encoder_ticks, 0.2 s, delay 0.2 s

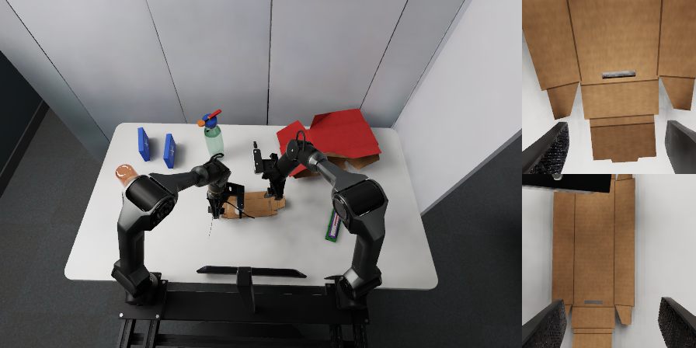R joints 27 110 -75 28 54 -84, 318 -53 108, -2 40 -91, 100 9 2, 65. L joints -36 115 -68 5 52 47, 286 123 26, 0 13 -99, -100 -9 -1, 67. Camera -158 -40 978, 51 1 -86, 2 -100 0
2353,3298,1191,2364,2657,1088,65,1638,3359,1274,2106,2637,2577,67

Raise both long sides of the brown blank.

2353,3298,1192,2365,2658,1088,64,1642,3365,1296,2110,2615,2574,67
